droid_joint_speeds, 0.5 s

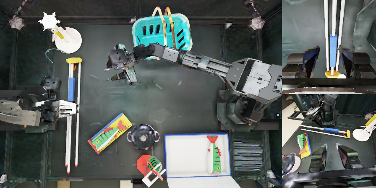R joints -26 25 -4 65 42 -87, 137 113 183, -30 80 -52, 94 34 -2, 29. L joints -9 -33 58 12 65 -101, 17 297 109, 18 -5 -98, 2 100 -5, 40. Camera -1 3 888, 9 -1 -100, 0 -100 1

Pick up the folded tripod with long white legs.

[0.00, 0.00, 0.00, 0.00, 0.00, -0.01, 0.50, 0.01, -0.01, 0.07, 0.00, -0.06, -0.03, 0.34]
